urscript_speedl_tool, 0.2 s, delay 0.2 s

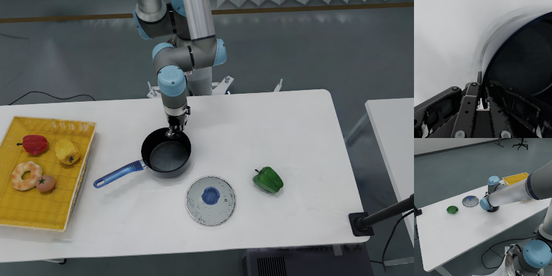R -120 967 505, -3 100 -7, -48 -7 -88, 6. Camera 1022, -2 89 45, 100 2 0

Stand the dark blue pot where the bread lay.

speedl(in_tool([-0.002, -0.001, -0.039, 0.00, 0.00, 0.00]), a=5)
rq_move(255)
